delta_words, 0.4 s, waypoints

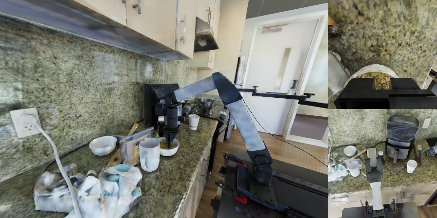R 36 338 533, 3 100 -2, 91 -4 -41, 3. Camera 392, 1 26 97, 100 -2 0

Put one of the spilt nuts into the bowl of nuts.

R left 4 up 7 away 5 tipaway 1 ccw 1 tipleft 2 close 3
